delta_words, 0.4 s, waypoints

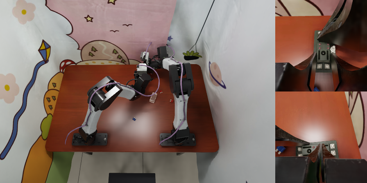R 7 924 631, -89 43 13, 15 1 99, 0. L 7 937 596, 4 34 94, 100 -1 -4, 28. Camera 970, -2 89 46, 100 2 0

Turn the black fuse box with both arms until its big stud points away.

R up 25 away 15 tipaway 5 L left 5 down 1 away 1 ccw 1 tipleft 1 open 27
